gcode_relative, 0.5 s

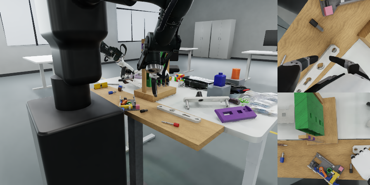R 284 -177 92, 13 13 -98, 67 72 18, 21, tips -3 115 203, -4 157 209, -13 120 143, -34 125 145, -52 130 146. L 455 329 42, 2 -11 -99, 99 14 0, 81, tips 10 84 207, 12 184 215, 20 120 144, 41 126 145, 59 131 145. Camera -231 -769 348, 55 78 -30, 81 -58 -1

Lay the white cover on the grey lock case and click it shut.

T1 G91 G1 X0.0 Y0.0 Z0.0 A0.0 B0.0 C0.0 S25.7
T2 G91 G1 X-67.9 Y-35.7 Z42.3 A2.1 B1.4 C-13.4 S34.9
